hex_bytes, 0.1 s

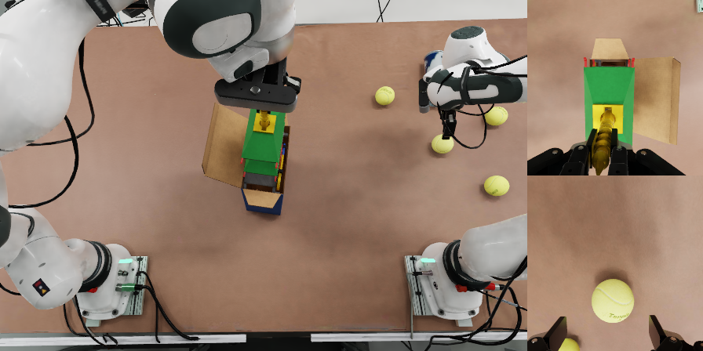R 591 933 513, 27 93 -26, 23 20 95, 88. L -6 541 353, 0 100 0, -99 0 15, 19. Camera 1039, -1 94 35, 100 1 0

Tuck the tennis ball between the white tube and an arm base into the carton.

7FA8018068067FC7F400F800800800800800800FFF
